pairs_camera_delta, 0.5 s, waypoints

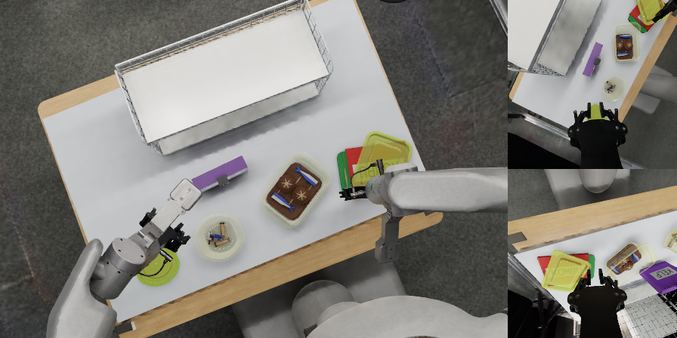R 219 48 1300, -17 5 98, -96 20 -17, 19. L -161 108 1181, 21 -19 96, 78 62 -5, 21. Camera 1378, 0 -8 -100

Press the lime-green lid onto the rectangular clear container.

R: position x=+55 y=-19 z=+12 rotation rx=-2.8 ry=+4.9 rz=+14.8 grip=+1 | L: position x=+0 y=+0 z=-1 rotation rx=+0.2 ry=-0.1 rz=+0.0 grip=-1
